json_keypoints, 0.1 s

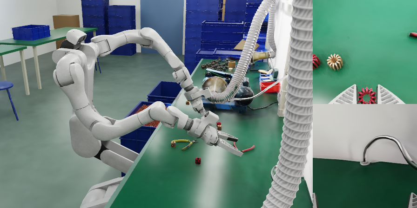R 518 -219 134, 91 3 -42, 2 -100 -2, 119. L 418 191 68, 51 0 -86, 0 -100 0, 25. Base. Camera 279 -1521 805, -10 93 -34, 99 10 0
{"right": {"points": [409.4, -222.8, 184.2, 516.6, -149.7, 135.4, 519.9, -288.3, 132.2]}, "left": {"points": [357.1, 191.0, 171.7, 417.8, 168.5, 68.2, 417.8, 213.3, 68.1]}, "base": [0.0, 0.0, 0.000]}

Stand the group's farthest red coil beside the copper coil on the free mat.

{"right": {"points": [409.2, -222.8, 184.1, 516.4, -149.7, 135.3, 519.8, -288.3, 132.1]}, "left": {"points": [370.9, 194.6, 173.4, 431.9, 175.2, 70.1, 431.8, 213.6, 70.0]}}
